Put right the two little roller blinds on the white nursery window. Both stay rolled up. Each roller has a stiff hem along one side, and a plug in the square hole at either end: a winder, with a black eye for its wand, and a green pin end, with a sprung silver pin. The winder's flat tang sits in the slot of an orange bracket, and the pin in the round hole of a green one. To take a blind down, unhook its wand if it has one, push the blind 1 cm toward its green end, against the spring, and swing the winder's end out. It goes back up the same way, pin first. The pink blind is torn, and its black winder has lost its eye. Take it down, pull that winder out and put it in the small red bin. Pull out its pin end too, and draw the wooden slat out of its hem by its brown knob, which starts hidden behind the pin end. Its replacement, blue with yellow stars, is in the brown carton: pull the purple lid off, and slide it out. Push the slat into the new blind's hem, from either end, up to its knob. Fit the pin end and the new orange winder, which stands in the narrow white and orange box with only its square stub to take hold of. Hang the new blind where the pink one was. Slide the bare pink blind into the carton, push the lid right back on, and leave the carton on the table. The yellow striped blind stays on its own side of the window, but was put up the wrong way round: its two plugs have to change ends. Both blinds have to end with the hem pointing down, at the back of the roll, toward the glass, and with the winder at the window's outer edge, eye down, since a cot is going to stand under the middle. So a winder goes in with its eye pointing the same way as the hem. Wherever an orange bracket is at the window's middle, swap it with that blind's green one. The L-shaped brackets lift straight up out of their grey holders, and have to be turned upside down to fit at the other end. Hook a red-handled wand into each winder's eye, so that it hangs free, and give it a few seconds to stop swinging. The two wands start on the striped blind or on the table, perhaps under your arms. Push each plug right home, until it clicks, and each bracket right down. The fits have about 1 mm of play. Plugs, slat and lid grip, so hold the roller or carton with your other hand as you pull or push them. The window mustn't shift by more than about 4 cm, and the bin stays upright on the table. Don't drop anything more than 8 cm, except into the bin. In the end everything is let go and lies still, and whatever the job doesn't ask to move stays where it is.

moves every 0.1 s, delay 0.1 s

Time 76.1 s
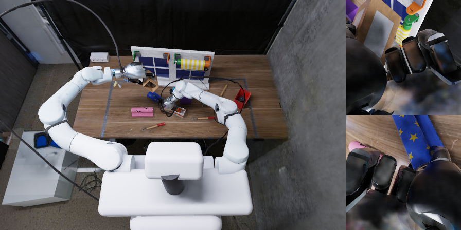C563 R473820438461566564559465572040e561727369 L457743434535586537579452538052e376683339

R503501503
R503501502500500500514
R503501502
R503501502
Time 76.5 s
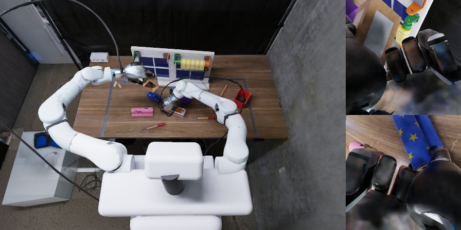C563 R473820438461566564559465572043e560727369 L457743434535586537579452538052e376682339

R502501501501500500491
R501501501500500500490
R500500500e499496502
hold
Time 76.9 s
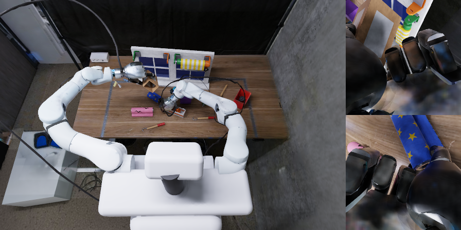C563 R474820438461566565560465572041e561727368 L457743434535586537579452538052e376682339

hold
hold
R499499501500500500514
R498498501500500500514
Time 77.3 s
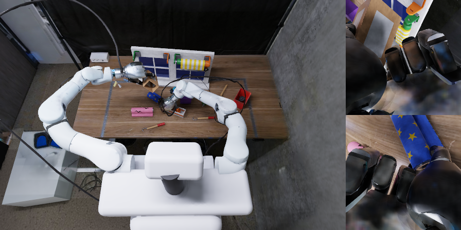C563 R474820438461566564559465572043e560726369 L457743434535586537579452538052e376682339

R499498501500500500507
R500498502
R500499502
hold
